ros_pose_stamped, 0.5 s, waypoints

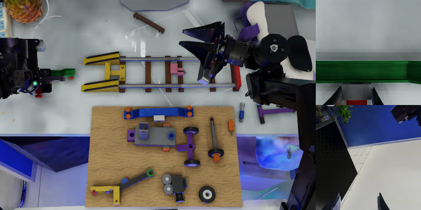R 417 -85 205, 28 96 8, -94 26 23, 33. L 412 294 27, 43 -2 -90, -4 -100 0, 28. Camera -5 -2 855, 37 -2 -93, -4 -100 1
right_pose: {position: {x: 0.4174, y: -0.0853, z: 0.2048}, orientation: {x: -0.341, y: 0.584, z: 0.506, w: 0.535}}
right_gripper: {position: 0.0335}
left_pose: {position: {x: 0.4122, y: 0.2943, z: 0.0265}, orientation: {x: 0.975, y: -0.018, z: 0.221, w: 0.004}}
left_gripper: {position: 0.0278}

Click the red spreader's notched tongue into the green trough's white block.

right_pose: {position: {x: 0.4172, y: -0.0851, z: 0.2050}, orientation: {x: -0.341, y: 0.584, z: 0.506, w: 0.535}}
right_gripper: {position: 0.0345}
left_pose: {position: {x: 0.4125, y: 0.2948, z: 0.0169}, orientation: {x: 0.975, y: -0.014, z: 0.220, w: 0.005}}
left_gripper: {position: 0.0000}
